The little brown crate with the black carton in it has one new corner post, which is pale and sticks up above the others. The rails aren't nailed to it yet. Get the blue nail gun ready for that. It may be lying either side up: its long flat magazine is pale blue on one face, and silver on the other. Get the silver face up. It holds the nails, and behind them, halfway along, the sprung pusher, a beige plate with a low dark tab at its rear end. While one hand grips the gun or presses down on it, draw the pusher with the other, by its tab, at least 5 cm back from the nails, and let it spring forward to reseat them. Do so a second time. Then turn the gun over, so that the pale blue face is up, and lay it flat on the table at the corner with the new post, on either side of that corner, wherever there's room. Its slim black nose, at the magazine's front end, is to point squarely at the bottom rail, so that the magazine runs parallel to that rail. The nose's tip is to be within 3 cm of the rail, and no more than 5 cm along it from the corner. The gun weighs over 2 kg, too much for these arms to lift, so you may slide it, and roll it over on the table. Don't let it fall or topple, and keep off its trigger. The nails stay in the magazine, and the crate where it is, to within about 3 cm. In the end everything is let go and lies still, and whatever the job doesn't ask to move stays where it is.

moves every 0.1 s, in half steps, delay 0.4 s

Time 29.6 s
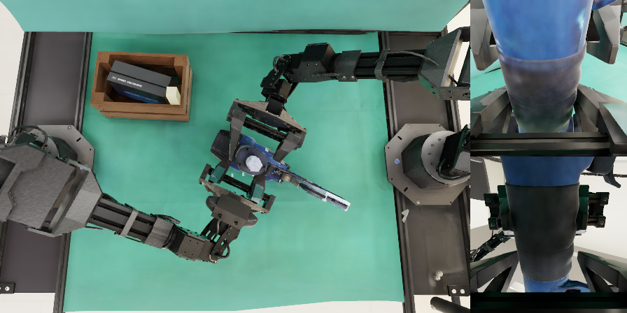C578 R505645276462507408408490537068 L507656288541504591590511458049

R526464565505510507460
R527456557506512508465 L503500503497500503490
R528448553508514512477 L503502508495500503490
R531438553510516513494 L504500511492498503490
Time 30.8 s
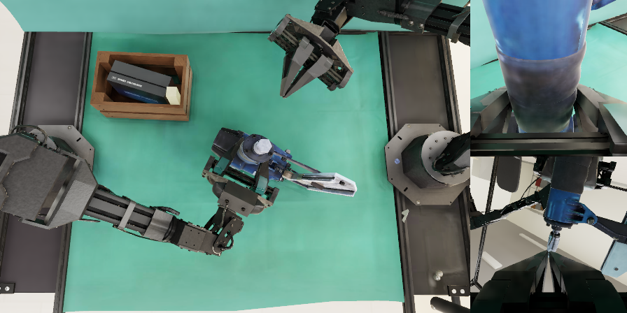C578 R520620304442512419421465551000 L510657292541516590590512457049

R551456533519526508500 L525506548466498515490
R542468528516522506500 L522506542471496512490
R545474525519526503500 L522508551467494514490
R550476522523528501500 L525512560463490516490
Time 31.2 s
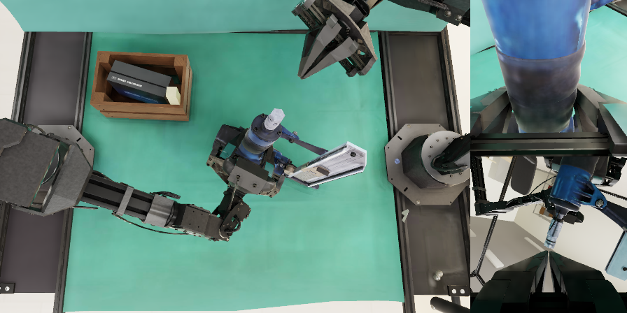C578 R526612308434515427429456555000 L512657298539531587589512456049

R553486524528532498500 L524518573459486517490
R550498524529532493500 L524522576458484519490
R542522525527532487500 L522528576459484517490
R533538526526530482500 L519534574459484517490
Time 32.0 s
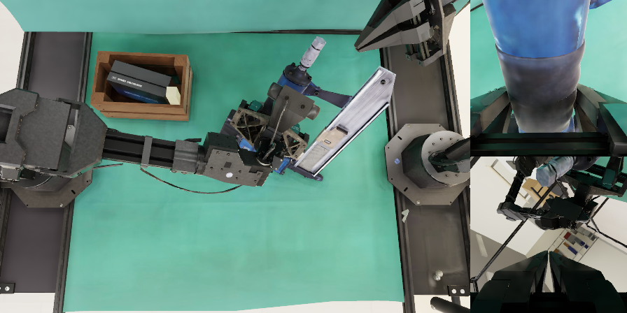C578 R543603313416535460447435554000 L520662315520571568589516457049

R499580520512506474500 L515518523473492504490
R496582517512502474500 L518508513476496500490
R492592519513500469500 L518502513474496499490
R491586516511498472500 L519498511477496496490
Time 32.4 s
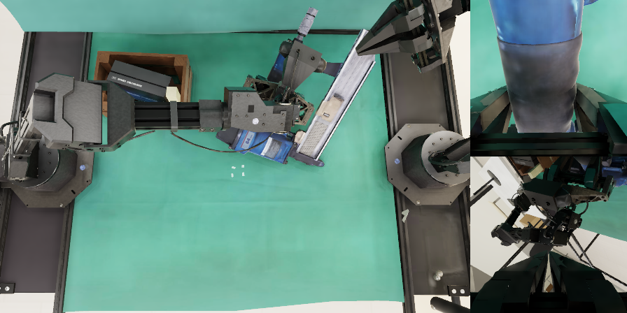C578 R546615318420556478441435549000 L519674329500588547592518466049

R490590512511496472500 L509498502481492494490
R490600512513494469500 L498500496482486493490
R488588508512492474500 L498498493485488493490
R486592504513488472500 L482496474488486492490
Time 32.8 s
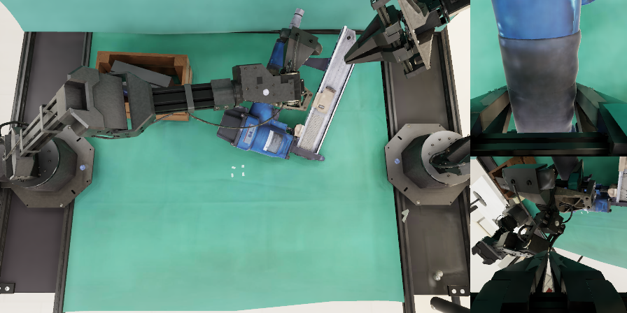C578 R545626320429568484433439542000 L518680332493594533593518468049

R486598504516486469500 L470498456491482492490
R489584501514488475500 L476486451494488492490
R490582497514486475500 L479472435496494489490
R490586497516484475500 L477468422498494487490
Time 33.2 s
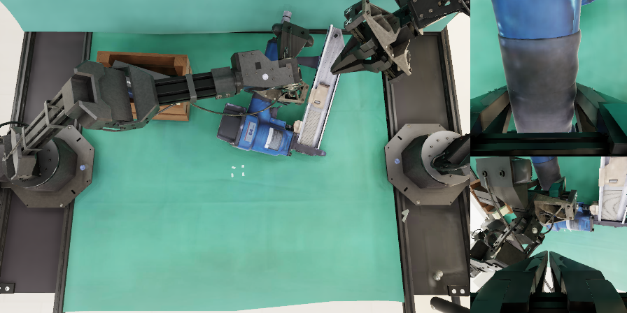C578 R543637321438578488424445534000 L514684332490596525596516477049

R488580495514484478500 L481466421496498489490
R488582492513482479500 L481468418492496488490
R488588490514482478500 L478470415490492487490
R489576491511484481500 L484468429492492485490
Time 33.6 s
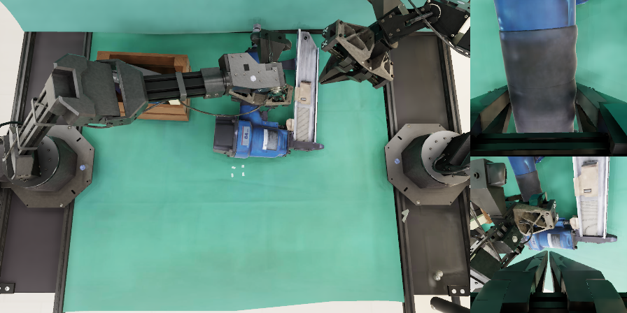C578 R540648321450586492415452521000 L505689327486597520598516490050

R489576491510488485500 L491472440486494485490
R490578494508490488500 L498476451482496484490
R491578492506492487500 L498482456480494486490
R497556495503494490500 L506476468488496487490
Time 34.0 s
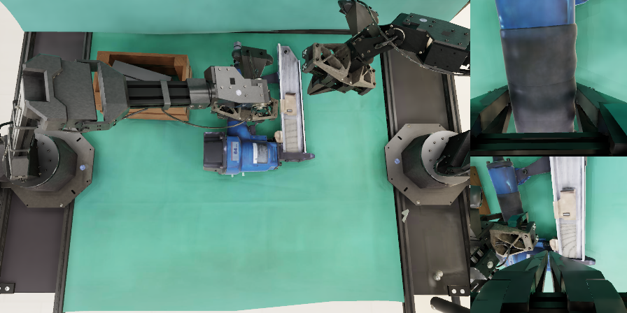C578 R537659319459591495409459507000 L496691316484598513599517497050

R500550494501496493500 L510480477488498487490
R498548496500498494500 L513484479486500488490
R500550494501498493500 L513488479485500490490
R500546494501498493500 L511488481487500491490
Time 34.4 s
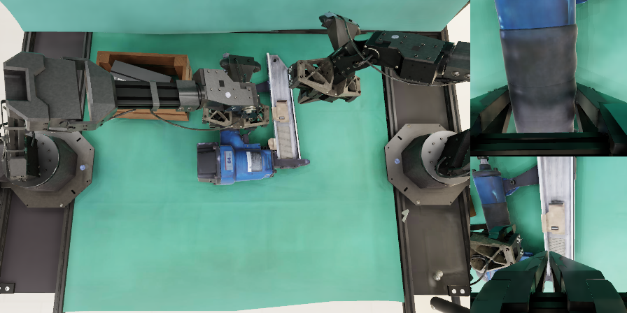C578 R534667318462592496408462503000 L493692312486599505599514500050

R502542494500498494500 L510492482488500492490
R504536495500498494500 L510490482491500492490
R505536497500498494500 L511492483491500492490
R504538495500496494500 L511496483490502494490
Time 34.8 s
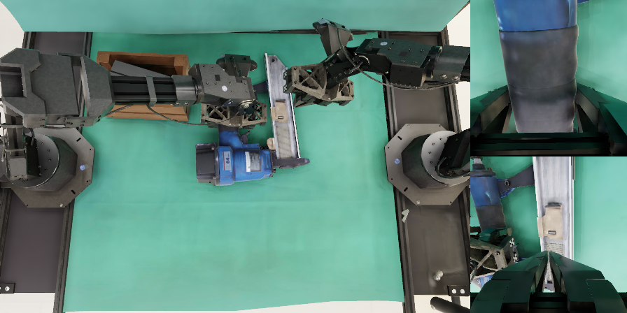C578 R533671318462592497407462503000 L493692312487599499599513500050

R504538495500496494500 L512498486490502494490
R505532494500498494500 L510498485492502494490
R507528495500498494500 L510496485494502495490
R510524495500498494500 L512496486497502495490
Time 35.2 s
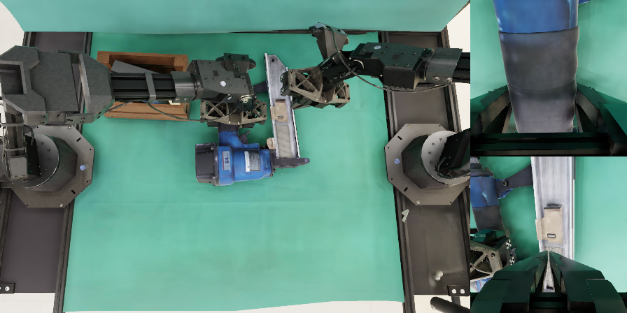C578 R532673318462592497408462503000 L493692312488599495599512501050

R510524495501498493500 L512496486497502495490
R511524496499498492500 L512496486497502495490
R510524495498498493500 L512496486497502495490
R507516498 L509498487
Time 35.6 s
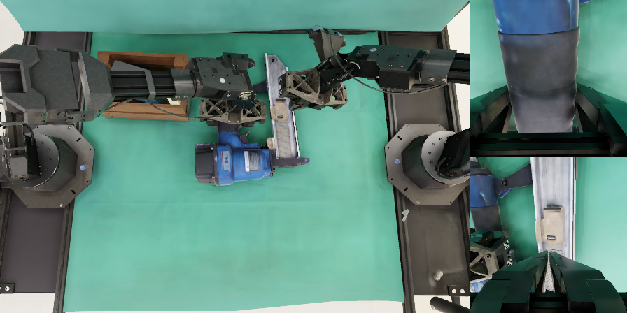C578 R531675318462592497408462503000 L493692312489599493599511501049

R506510500 L510496485
R503504500 L510496488
L509496487
L508496488
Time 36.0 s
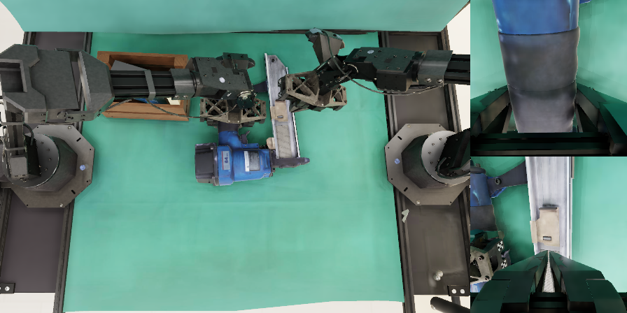C578 R532677317464593496407464502000 L493692312489599493599511501049

L506496490
L504496493
L504496495
L503498497
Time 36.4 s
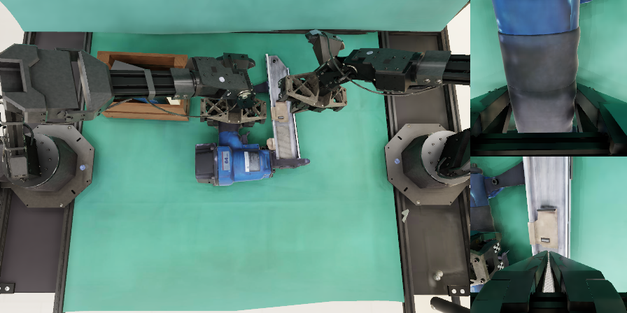C578 R532677317465593496406465502000 L494692311490599492599510500049

hold
hold
L499498504
L500496506
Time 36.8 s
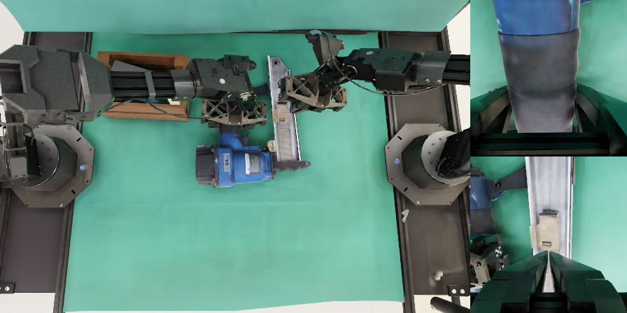C578 R532677317465593496406465502000 L494692310490599492600510500049

L499498507
L500498506
L500498506
L500498506
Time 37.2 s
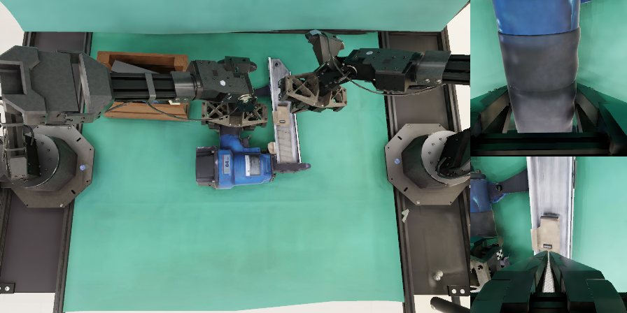C578 R532677317465594496406465502000 L494692309490599492600510499049

R496512507502498501500 L500498506
R492524512500496500500 L500498506
R489540517500494500500 L500498506
R486546522500496500500 L500498506
R486536520 L500498506
R488524514 L500498506
R490508515 L499498504
R492502519 L500498506
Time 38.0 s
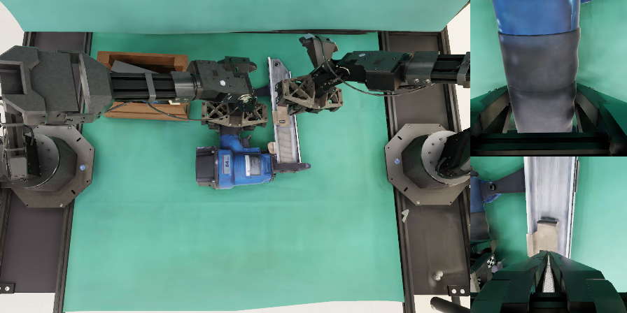C578 R531684318466594494406466497000 L494692309490599492600510499049

R492502538 L500498506
R492504556 L500500503
R492506574 L500500503
R492506577 L500500503
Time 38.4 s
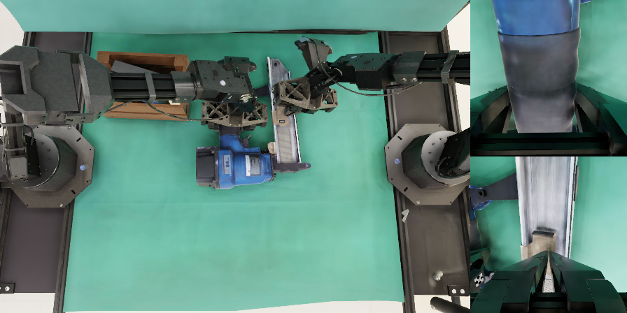C578 R531687319466594494406466498000 L494692309490599492599510500049

R494506563 L502500504
R494504556
R494506550
R494506550
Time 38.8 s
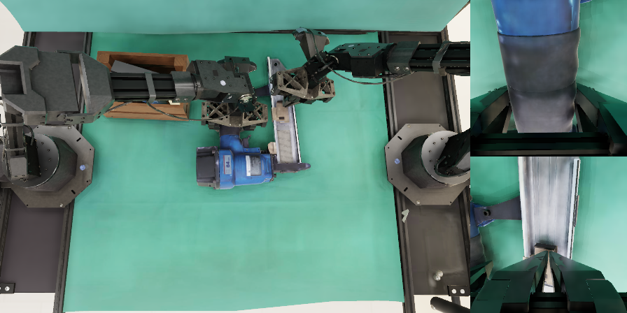C578 R530689329466594493406465497000 L494692309490599492599510500049

R495508543
R496508533
R495506527
R496508526
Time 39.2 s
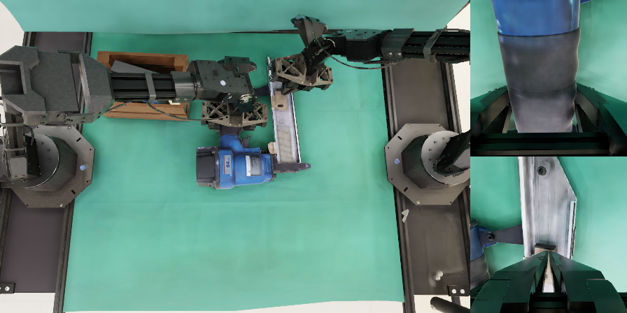C578 R529689337465594494406465498000 L494692309490599492599510500049

R495508525
R496508523
R496508520
R497508513
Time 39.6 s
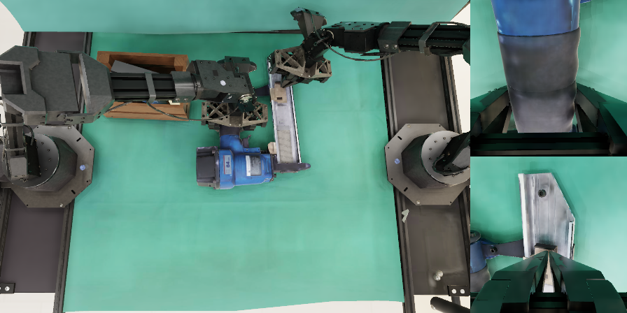C578 R529690340465593494406465498000 L494692309490599492599510500049

R498506509
R498506506
R498506506
R496506505
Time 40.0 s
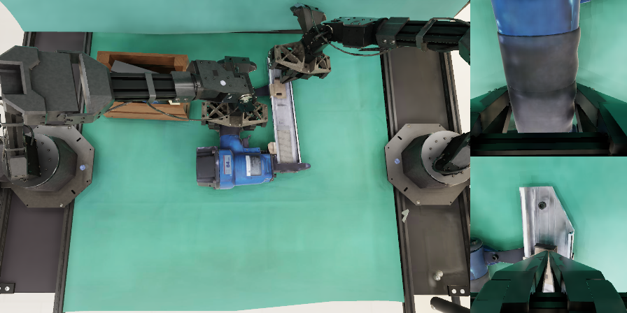C578 R529690343465593494406465498000 L494692309490599492599510500049

R496506505
R496506505
R496504507
R498506506
R498506506
R498506506
R498506506
R496506505
R498492506
R500480506
R501468496
R502454488
R499454470505500504500
R500464450505500504500 L496500499
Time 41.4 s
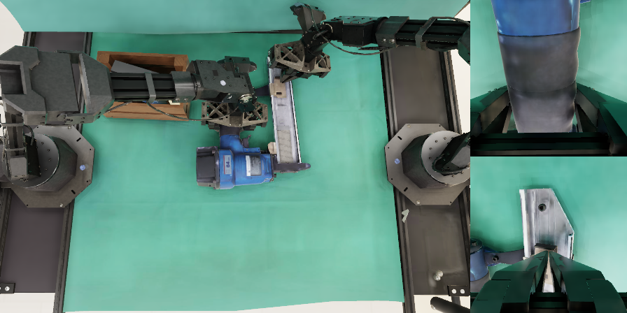C578 R529690342466594493406466498000 L494692309490599492600509499049

R499476433 L496500499
R500480426 L496500499
R500482432
R501486435
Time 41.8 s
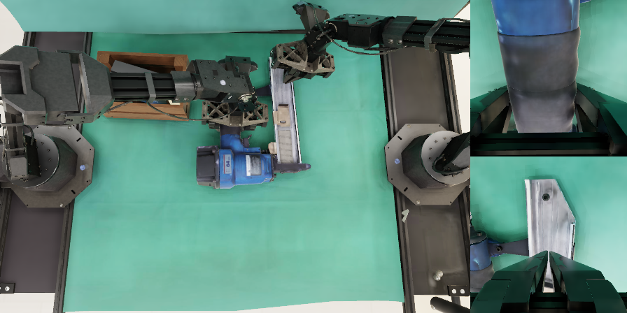C578 R530686338466594494406466499000 L495692309491599492600509498049

R498498451
R497510463
R495514478
R496514486
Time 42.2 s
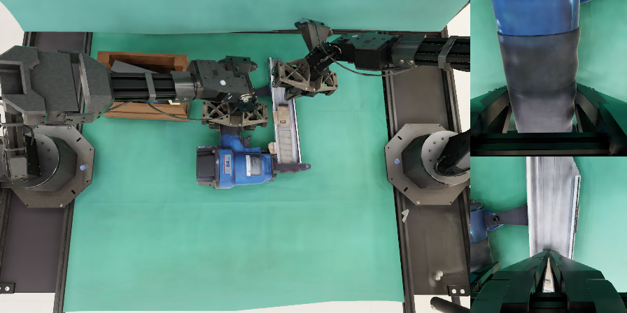C578 R531684326466594494406466498000 L495692309491599492600509499049

R498510496
R499504504
R496504526
R497504547
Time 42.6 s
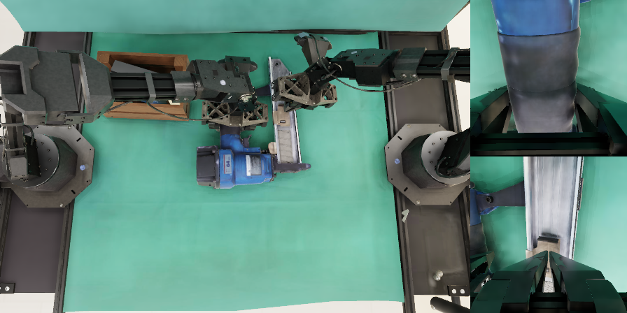C578 R530687321465594495406465497000 L495692309491599492600509499049

R496506570
R495506580
R497504566
R497504558
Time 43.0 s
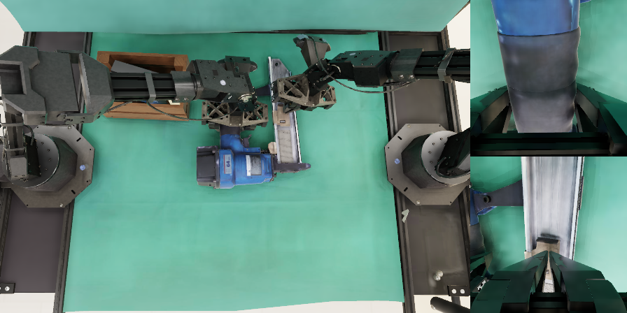C578 R530688323466594494406465496000 L494692309490599492600510500049

R496508554
R496506554
R498508546
R499508536
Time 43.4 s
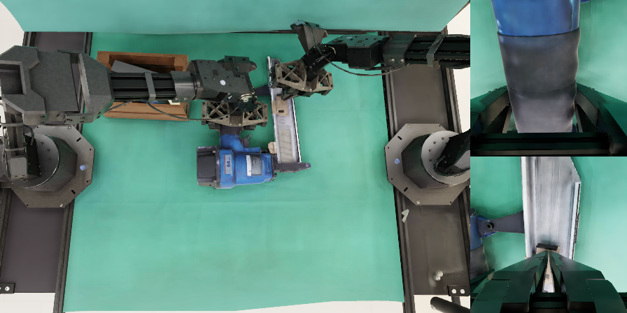C578 R529689333465594493406465496000 L494692309490599492600510500049

R498506530
R498508527
R499510526
R499508526
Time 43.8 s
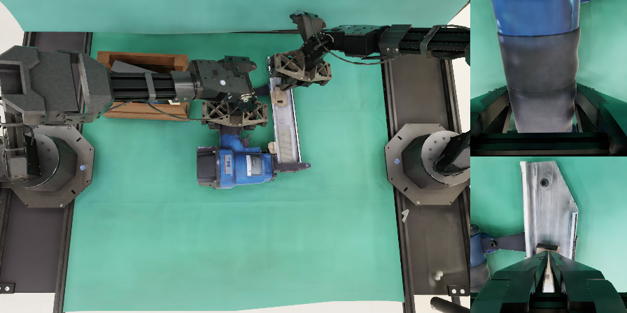C578 R529689338465593494407465497000 L494692309490599492600510500049

R498506524
R500508518
R500506513
R499506510
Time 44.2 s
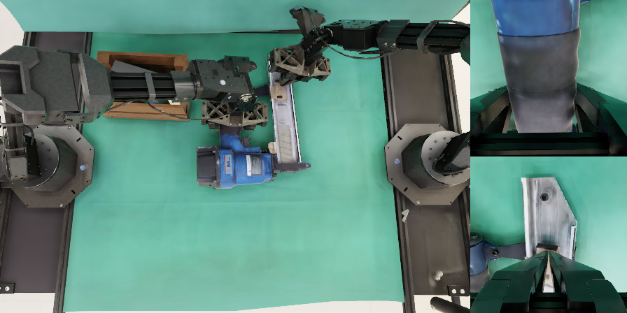C578 R528690342465593494407464497000 L494692309490599492600510500049

R499506507
R499506507
R499506507
R499506507
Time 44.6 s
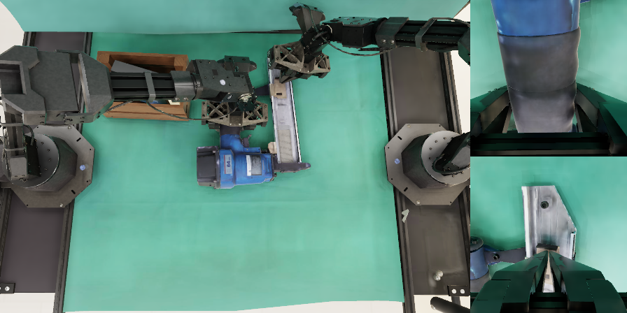C578 R528690343465593494407464497000 L494692309491599492600510500049

R499506507
R499506507
R500508506
R499506507
R499506507
R499506507
R499506507
R501494508
R501486508
R500460513
R499434517
R491408516502502507500
R484394513501504511500
R485404508499504510500
R479406497497502513540
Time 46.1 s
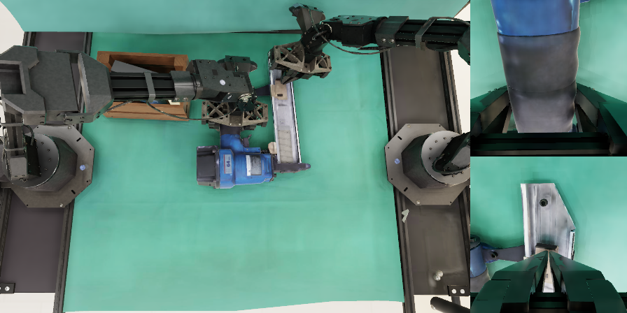C578 R529688342468594492406467497000 L495692309491599492600509499049

R474404488494502516540
R470402482493502518540
R468404473490500518539 L500496500502498501490
R466404466489498519525 L501494498504498501490
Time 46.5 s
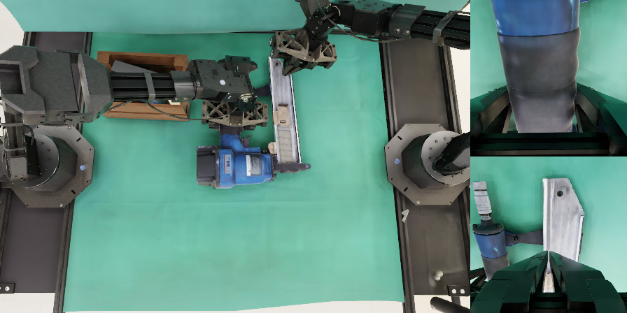C578 R528675341465593489407465498010 L495692309491599492600509499049

R465404457489498519511 L500492497507500501490
R473426469493498515500 L501492498506500500490
R475426468493496515500 L502486494511500499490
R476416464489496517500 L501480493514500499490
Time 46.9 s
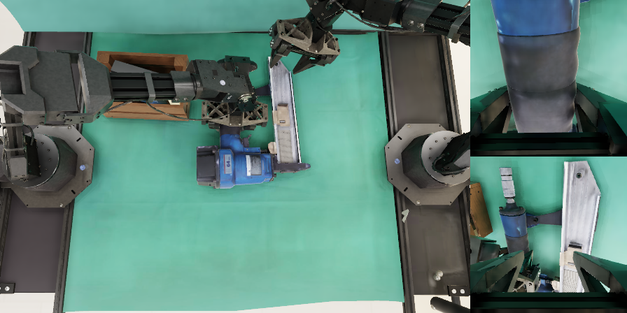C578 R524662337458589482409458501067 L494692309490599493600510500049

R472406455487494518500 L502474491517502499490
R479426466493496515500 L503476490513504498490
R481426463493496515500 L506474487513508498490
R482418456489494517500 L507472482513510498490
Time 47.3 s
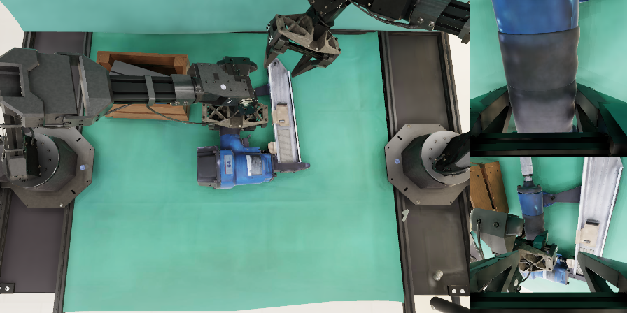C578 R521653330454585475412453503068 L494691310489599498599511502049

R482406448487490518500 L507470480515512497490
R486426461491492513500 L507474480511510496490
R487426460490492515500 L511472478510514495490
R489420454487492515500 L514470475511516496490
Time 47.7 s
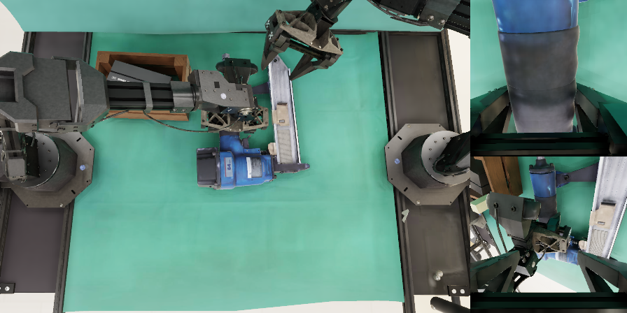C578 R519644324450580467415448504068 L494689309488599507599512500049

R490408444486490517500 L513468472513518498490
R492426457491492513500 L514470475508516497490
R496428455488490514500 L516466475512514495490
R498422451485488514500 L519462474517514496490
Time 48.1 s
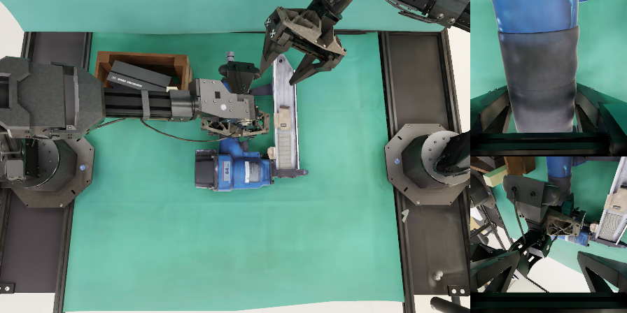C578 R517634317448574458417444504068 L494687308488598514599512495049

R498412441484484515500 L522456471522516495490
R498430453488488514500 L519464474515514495490
R501430453487488512500 L520462470518514494490
R503424447482484511500 L520456467522512493490
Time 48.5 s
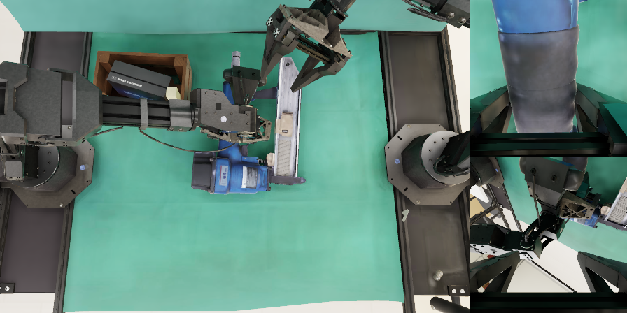C578 R517624308447567447420440504068 L495684306488596524598515489049

R505418439481482513500 L519450466528512492490
R504436456488488511500 L521446457532516490490
R501458477495494509500 L522440450539518488490
R501470490499498507500 L520438446541518485490
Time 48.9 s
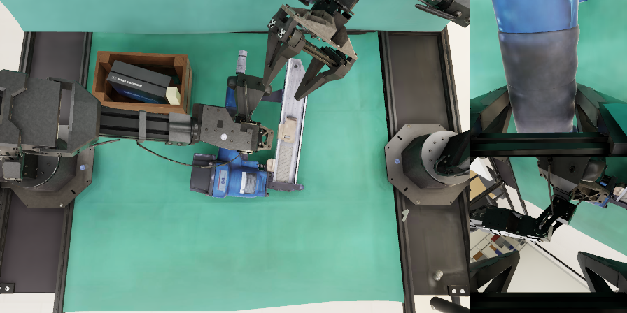C578 R517616301449560439422437504068 L496681304489593534598517486049

R501472493501500508500 L517438441543518484490
R503452471491490508500 L512444439540516484490
R506434447479482509500 L508452441539514486490
R506442450481482507500 L506462453529510488490
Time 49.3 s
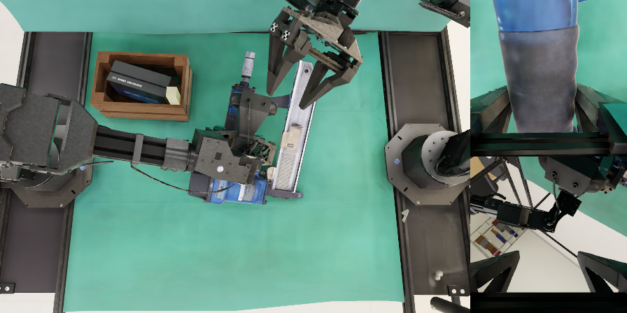C578 R517612297451556433423436503068 L498675299494584554597518482049

R502456452475480502500 L503466450532512488490
R496462452470478498500 L500466448536512486490
R488478453465476491500 L497464439541512485490
R478492458464478487500 L495466438546512486490
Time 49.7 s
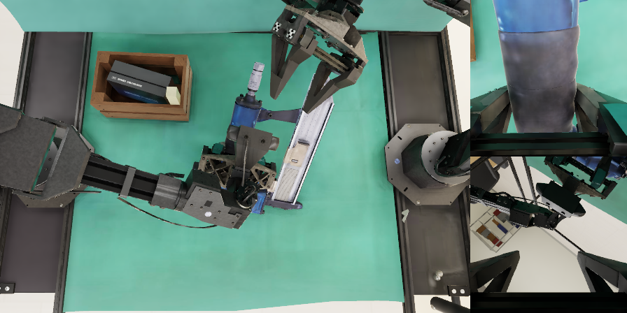C578 R518604290456547424425434503068 L499667290504569572596517479049

R467516471465482483500 L493474441549508486490
R460532479464484480500 L491480445550506485490
R458548488467490477500 L490486450546504486490
R457556492471494475500 L492492454542502488490
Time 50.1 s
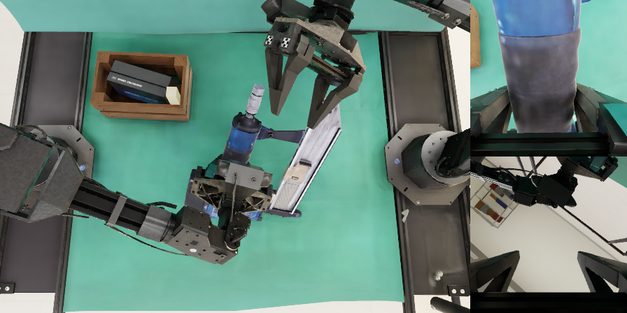C578 R517602283467535412421439505068 L498661282512554583596514477049

R464548496480496480500 L494496464533502489490
R467552498483498480500 L496498471529500491490
R469556497483500480500 L498500475526500491490
R466562497481500479500 L498500475525500492490
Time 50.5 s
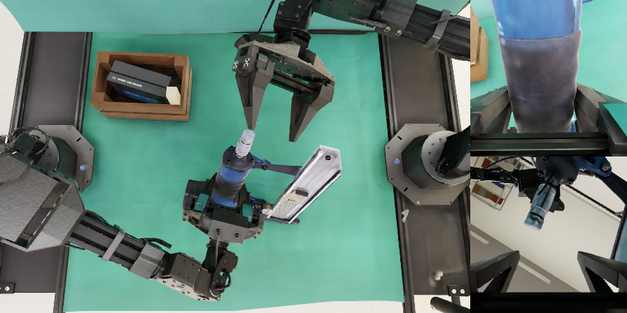C578 R509612281477520405412454511068 L495658271519528594596513477049

R469566497484502479500 L498502480521500491490
R471570497485502477500 L500502487516500493490
R474572496485502477500 L501504490514500493490
R483548496490502484500 L502504494510500495490
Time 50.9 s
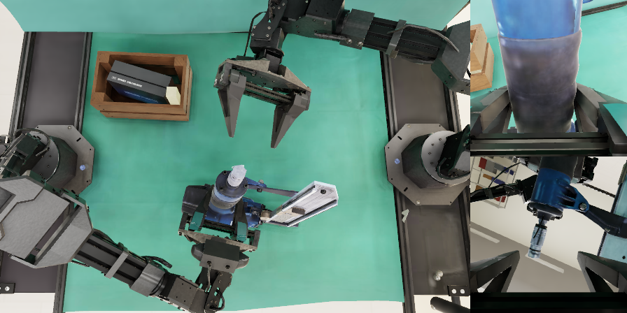C578 R503623281479514403407467515068 L494657266520515597597513478049

R486540488492502485500 L503506500507500495490
R487540481492502485500 L504506501505500497490
R487544478492500485500 L503504503505498497490
R491532479493500489500 L504506501505500497490
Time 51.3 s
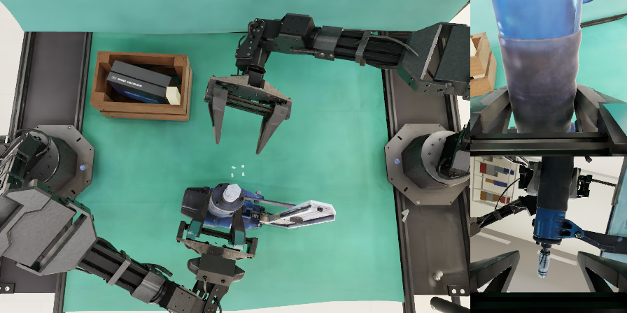C578 R499634282479510403404478518068 L493656264521510597597513478049

R494520479494500492500 L503506503505500497490
R495512478495502493500 L503504503
R494510476495502493500 L502506504
R497508476497500495500 L503506503
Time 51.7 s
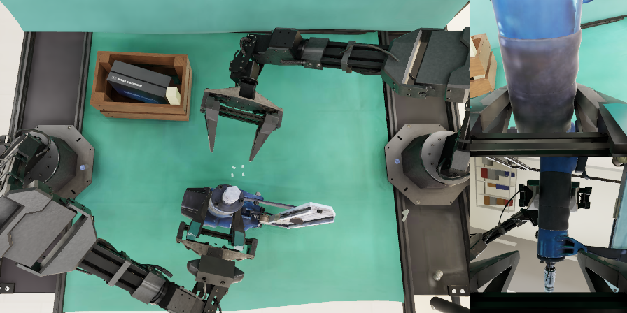C578 R496642279479509403403486519068 L493656264521509597597513478049

R497506482 L502504501
R499502483 L502504501
R498500480 L502504501
R500498479 L502504501
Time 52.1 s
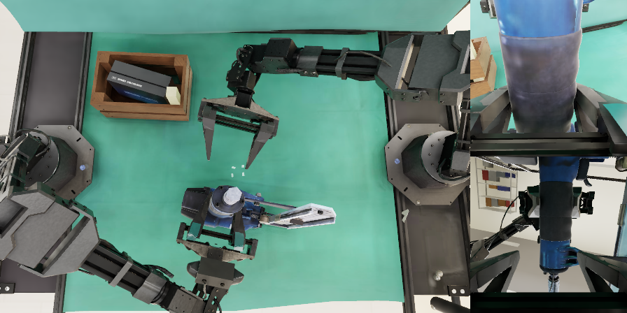C578 R495644276479508403403488520068 L493656264521507598597512478049

R501496483 L502506501
R503496490 L502504501
R502494494
R504496495
